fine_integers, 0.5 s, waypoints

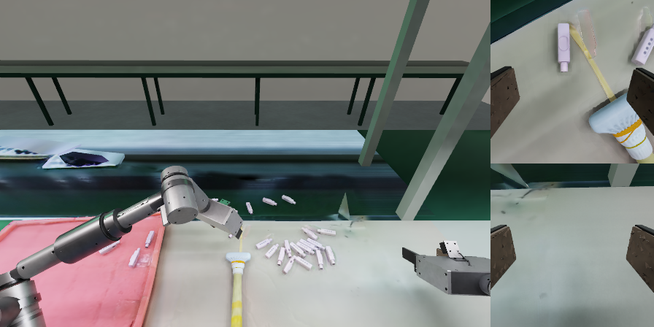R 444 -448 98, 80 -2 -60, -3 -100 0, 78. L 545 59 76, 36 -27 -89, -52 -85 5, 78. Base. Camera 78 1 615, 83 0 -55, 1 -100 0
44361,-44839,9839,27964,-354,14041,7788,54469,5916,7644,27968,-7611,6354,7792,0,0,0

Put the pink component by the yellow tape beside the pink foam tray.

44361,-44824,9858,27963,-353,14046,7788,56174,4458,8137,28523,-7943,6440,7792,0,0,-14
